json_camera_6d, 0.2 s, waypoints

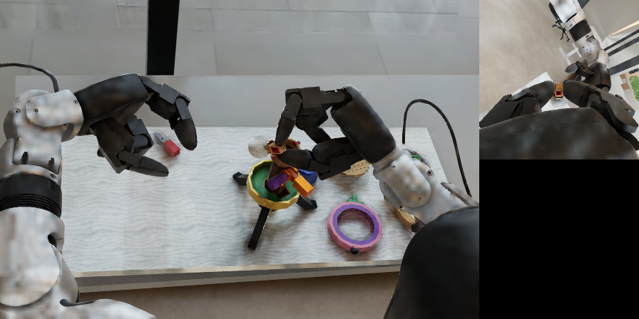R 41 -14 671, -91 40 -5, -37 -87 -32, 9, tips -18 91 121, -16 107 113, -53 60 56. L -71 -4 688, 72 69 4, 59 -64 49, 36, tips 3 60 128, 3 103 132, 42 40 58. Camera 780, 14 -61 -78
{"right": {"position": [0.041, -0.014, 0.671], "rotation": [0.172, 0.273, -0.946, -0.367, -0.874, -0.319], "gripper": 0.009, "thumb": [-0.018, 0.091, 0.121], "index": [-0.016, 0.107, 0.113], "middle": [-0.053, 0.060, 0.056]}, "left": {"position": [-0.071, -0.004, 0.688], "rotation": [-0.369, 0.331, 0.868, 0.586, -0.642, 0.494], "gripper": 0.036, "thumb": [0.003, 0.060, 0.128], "index": [0.003, 0.103, 0.132], "middle": [0.042, 0.040, 0.058]}}

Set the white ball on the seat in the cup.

{"right": {"position": [0.049, -0.028, 0.675], "rotation": [0.070, 0.093, -0.993, -0.405, -0.907, -0.114], "gripper": 0.000, "thumb": [-0.018, 0.091, 0.121], "index": [-0.016, 0.107, 0.113], "middle": [-0.053, 0.060, 0.056]}, "left": {"position": [-0.071, -0.004, 0.688], "rotation": [-0.367, 0.332, 0.869, 0.585, -0.644, 0.493], "gripper": 0.041, "thumb": [0.003, 0.060, 0.128], "index": [0.003, 0.103, 0.132], "middle": [0.042, 0.040, 0.058]}}
